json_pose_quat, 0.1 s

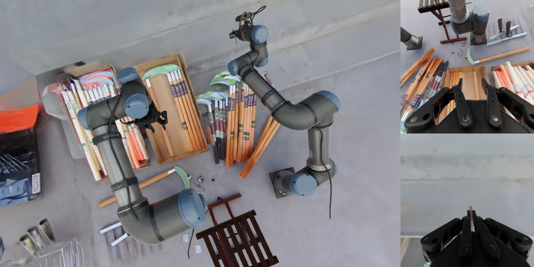R 951 -258 321, 69 8 -72, 12 -99 -1, 8. L 438 291 433, -46 -7 -88, 1 100 -9, 51. Camera 193 140 1295, 20 -4 -98, -24 -97 -1
{"right": {"position": [0.951, -0.258, 0.321], "rotation": [0.024, -0.926, -0.052, -0.374], "gripper": 0.008}, "left": {"position": [0.438, 0.291, 0.433], "rotation": [0.238, -0.016, -0.970, 0.042], "gripper": 0.051}}

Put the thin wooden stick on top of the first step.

{"right": {"position": [1.016, -0.263, 0.303], "rotation": [0.021, -0.922, -0.044, -0.383], "gripper": 0.000}, "left": {"gripper": 0.050}}
